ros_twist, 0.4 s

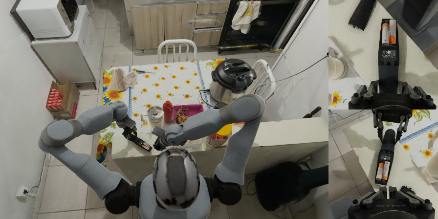R 304 83 101, 21 38 -90, 87 -49 -1, 5. L 386 212 35, -13 -15 -98, -77 64 0, 41. Camera -128 30 1229, 51 -2 -86, -7 -100 -2

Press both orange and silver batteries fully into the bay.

right_twist: {linear: {x: 0.000, y: 0.023, z: -0.021}, angular: {x: -0.03, y: 0.01, z: -0.04}}
right_gripper: {position: 0.004}
left_twist: {linear: {x: -0.006, y: 0.030, z: 0.002}, angular: {x: -0.01, y: 0.00, z: 0.16}}
left_gripper: {position: 0.027}
